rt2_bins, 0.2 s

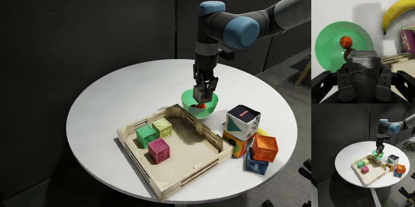R 651 17 145, 0 0 -100, -96 29 0, 48. Camera 208 521 555, 69 -45 -57, -57 -82 -5

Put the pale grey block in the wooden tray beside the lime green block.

0 143 188 122 128 127 165 227
